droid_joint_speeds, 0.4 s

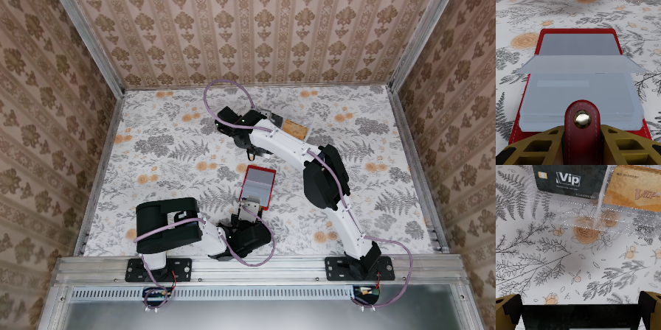R joints 46 131 120 -68 34 64, 399 -16 117, 51 -27 -81, -37 -93 8, 84. L joints -78 106 30 29 -55 -41, 197 15 18, 88 -22 -42, -24 -97 -1, 21. Camera -166 -1 954, 49 3 -87, 0 -100 -3

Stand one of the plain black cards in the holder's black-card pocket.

[0.09, 0.12, -0.02, 0.24, 0.59, 0.07, 0.17, 0.00, 0.00, 0.00, 0.00, 0.00, 0.00, 1.00]
